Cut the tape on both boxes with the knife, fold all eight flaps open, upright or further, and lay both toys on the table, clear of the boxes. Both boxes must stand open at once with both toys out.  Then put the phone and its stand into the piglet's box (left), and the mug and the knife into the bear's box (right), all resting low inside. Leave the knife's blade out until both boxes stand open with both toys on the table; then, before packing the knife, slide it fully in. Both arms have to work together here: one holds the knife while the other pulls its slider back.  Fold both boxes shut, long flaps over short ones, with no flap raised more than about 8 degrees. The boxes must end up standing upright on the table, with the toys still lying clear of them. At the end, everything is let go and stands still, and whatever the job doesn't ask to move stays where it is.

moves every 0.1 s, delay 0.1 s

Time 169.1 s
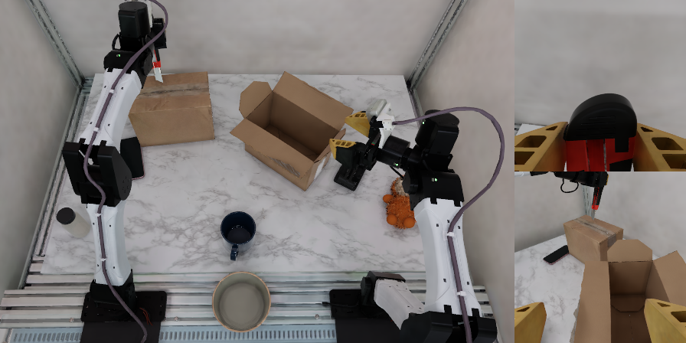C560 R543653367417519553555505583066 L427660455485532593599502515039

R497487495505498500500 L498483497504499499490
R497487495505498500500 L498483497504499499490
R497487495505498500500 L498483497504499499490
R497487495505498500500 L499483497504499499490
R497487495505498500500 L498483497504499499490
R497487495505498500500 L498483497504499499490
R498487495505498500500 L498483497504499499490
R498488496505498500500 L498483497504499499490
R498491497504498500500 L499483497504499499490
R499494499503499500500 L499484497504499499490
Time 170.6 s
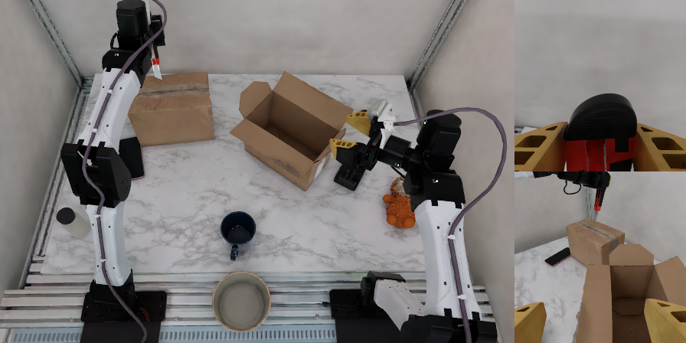C560 R543651366417518552554503584066 L427657454484530594599501516039

R500496500 L500495499
R500496500 L500495499
R500496500 L500495499
R500496500 L500496499
R500496500 L500495499
R500497500 L500496499
R500497500 L501497500
R500498500 L501498500
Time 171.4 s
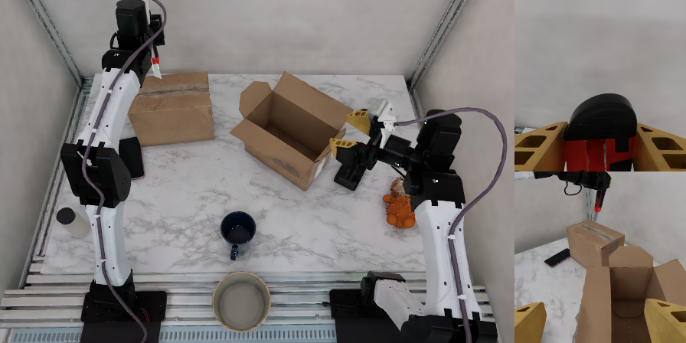C560 R543650366416517552553502585066 L427656454484529594599501517039

L500498500
L500498500
L500499500501500499490
L501500500502500499490
L501504500
L501509499
L501513500
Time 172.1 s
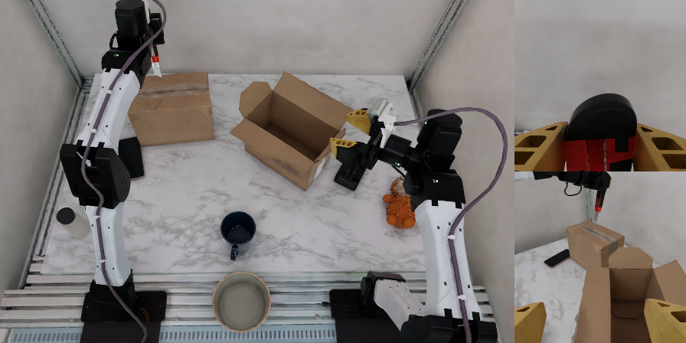C560 R543650366416517552553501585066 L426655454484527595599501517039

L501515501
L501516501
L501516501
L501515500
L501514500
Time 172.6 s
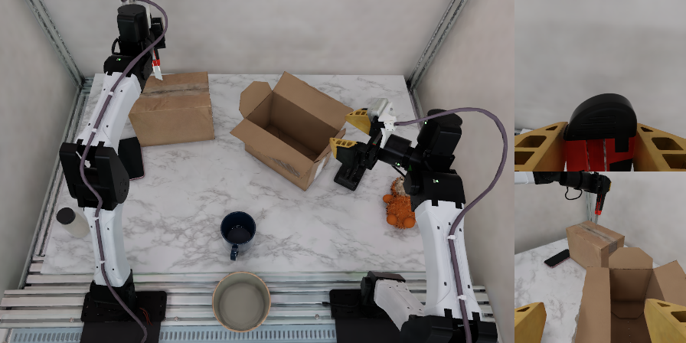C560 R543650366416516552553501585066 L427658454484527595599501517039

L501513500
L501513500
L501514500
L500515500
L500515500
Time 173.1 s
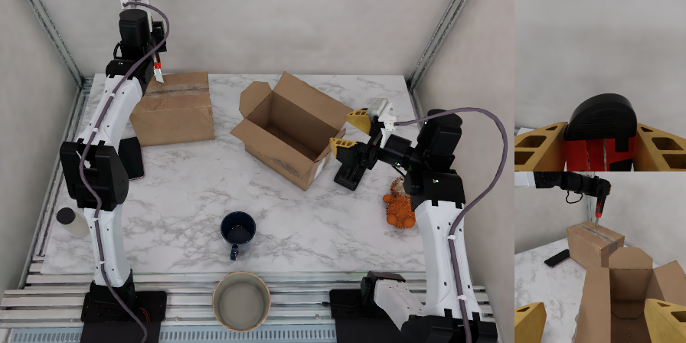C560 R543650366416516552553501585066 L427661454484527595599501517039

L501515500
L501517500
L501520500
L501523500
L501525501497500500490
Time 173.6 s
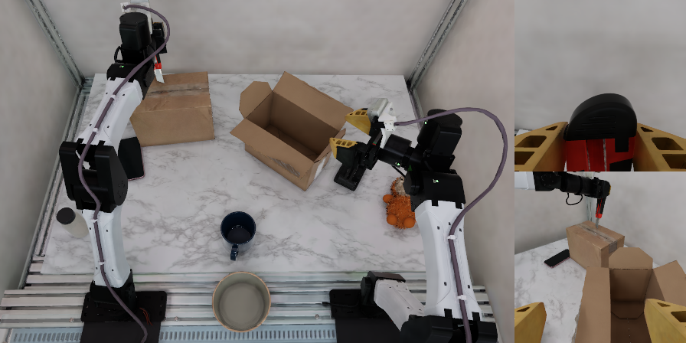C560 R543650366416516552553501585066 L427661454484524596599500517039

L501528501496500500490
L501532502495500501490
L501534502494501501490
L501536502493501501490
L501539502491501501490
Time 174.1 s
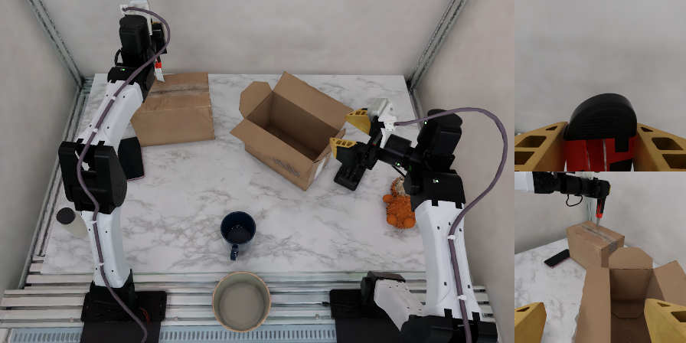C560 R543650366416516552553501585066 L426661454483521596599499517039

L500500500500500500490
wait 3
L501504495498500500490
L503507490496500501490
L504509487495500501490
L504512485494500501490
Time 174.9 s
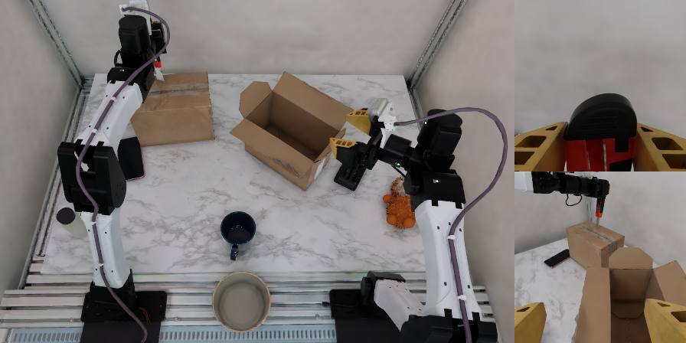C560 R543650366416516552553501585066 L426660453483520597598499517039

L503517486493500501490
L504522486492500501490
L505525487491500501490
L505525487491500501490
L505524486491500501490
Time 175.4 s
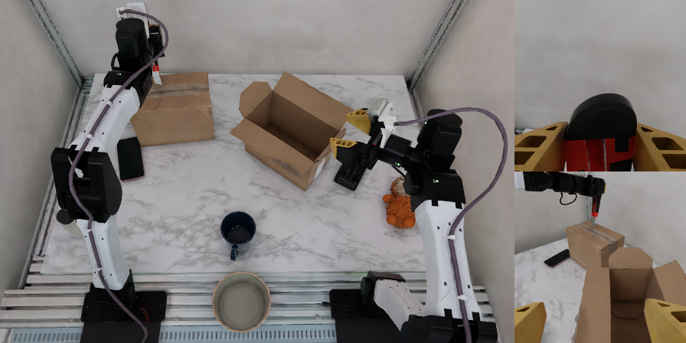C560 R543650366416516552553501585066 L426659448482521596598499518039

L504524486491501500490
L504523488491501500490
L504523489491501500490
L504525489491501501490
L505527490490501501490
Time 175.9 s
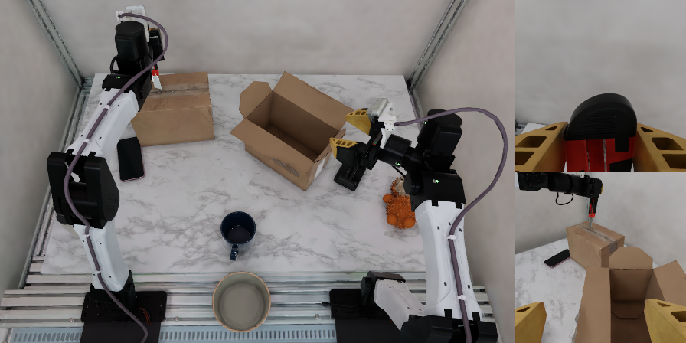C560 R543650366416516552553501585066 L426659445482523596598499518039

L504525494491501501490
L502521498493501501490
L502521499493501501490
L502521499494501501490
L502520498494501501490
L502520498494501501490
L502521499493501501490
L502521499494501501490
L502520498494501501490
L502520498494501501490
L502520499494501501490
L502520499494501501490
L502520498494501501490
L502520498494501501490
L502521499493501501490
L502521499493501501490
L502520498494501501490
L502521498494501501490
L502520499494501501490
L502521499494501501490
L502520498494501501490
L502521499493501501490
L502521499494501501490
L502521498494501501490
L502520498494501501490
L502521499493501501490
L502520498494501501490
L502520496493501501490
L501520494493502501490
L500520492492502501490
L501521491492502501490
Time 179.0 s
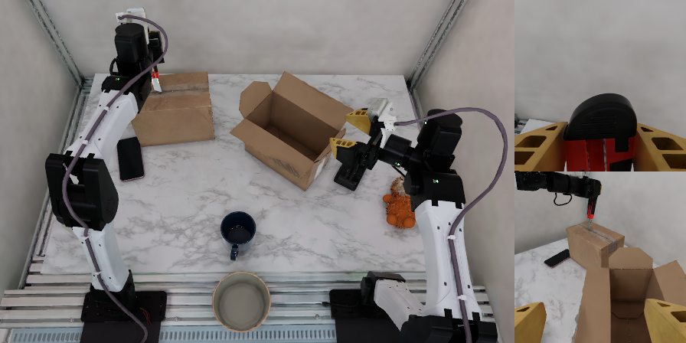C560 R543650366416516552553501585066 L426659443482524595598500518039

L504519494493502501490
L504519498494502501490
L504521499493502501490
L503522499493502501490
L503522499493502501490
L504522499493502501490
L504522499493502501490
L504522499493502501490
L503521499493502501490
L504522499493502501490
L503521500494502501490
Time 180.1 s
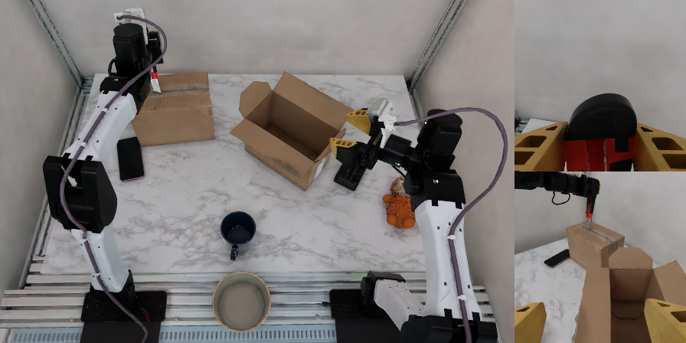C560 R543650366416516552553501585066 L426658442482524595598500518039

L503520500494502501490
L503520500494502501490
L503520500494502501490
L504520500494502501490
L503520500494502501490
L503519500494501501490
L503518500494501501490
L503518500495501501490
L502517500495501501490
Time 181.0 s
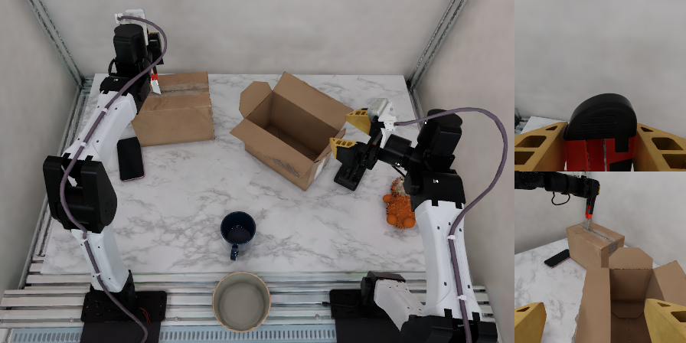C560 R543650366416516552553501585066 L426659442482525595598500518039

L502516501496501501490
L502516501496501501490
L502516501496501501490
L501516501496501501490
L502516501496501501490
L502514501496501501490
L502512501497501500490
L502510499
